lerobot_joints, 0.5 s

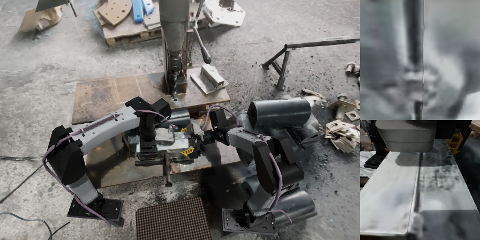R joints 24 99 53 -12 -69 -56, 254 -25 138, -21 93 -30, 98 22 1, 75. L joints -42 97 84 -75 1 39, 233 103 144, 1 -2 -100, -99 -17 0, 74. Camera -141 -35 885, 57 3 -82, 8 -100 1
{"right_j1.pos": 23.8, "right_j2.pos": 98.7, "right_j3.pos": 53.4, "right_j4.pos": -12.2, "right_j5.pos": -68.9, "right_j6.pos": -56.5, "right_grip.pos": 80, "left_j1.pos": -41.5, "left_j2.pos": 97.4, "left_j3.pos": 83.8, "left_j4.pos": -75.5, "left_j5.pos": 1.0, "left_j6.pos": 39.1, "left_grip.pos": 79}

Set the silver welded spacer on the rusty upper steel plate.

{"right_j1.pos": 22.8, "right_j2.pos": 92.2, "right_j3.pos": 60.7, "right_j4.pos": -20.0, "right_j5.pos": -72.4, "right_j6.pos": -59.1, "right_grip.pos": 37, "left_j1.pos": -44.3, "left_j2.pos": 93.6, "left_j3.pos": 96.3, "left_j4.pos": -82.2, "left_j5.pos": -7.6, "left_j6.pos": 34.9, "left_grip.pos": 36}
